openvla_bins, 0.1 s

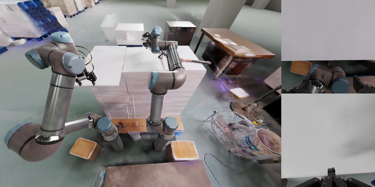R 68 -518 1088, -22 -4 97, -97 6 -22, 1. L -369 -60 679, -1 65 76, 100 0 2, 88. Camera 567, 1 -66 -75

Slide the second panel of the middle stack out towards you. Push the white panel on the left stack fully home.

130 125 131 130 130 128 1 128 128 128 128 128 128 255
